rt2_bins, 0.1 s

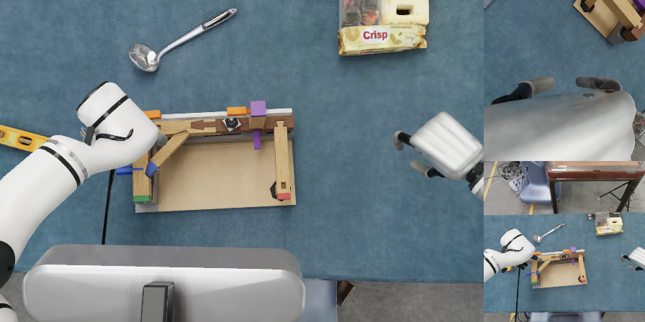R 381 -347 207, -3 31 -95, 74 64 19, 30, tips 4 98 118, -9 125 147, -17 78 93, -35 75 87, -51 83 81. L 402 119 256, 8 -66 -74, 28 73 -62, 58, tips 1 82 131, 18 132 153, 18 81 75, 34 84 74, 51 87 68. Camera 226 -42 1136, 15 0 -99, 0 -100 0

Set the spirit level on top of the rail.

0 129 127 129 127 128 128 167 128 128 128 128 128 128 128 128 128 128 128 128 128 128 128 129 133 128 131 127 126 93 128 128 128 128 128 128 128 128 128 128 128 128 128 128 128
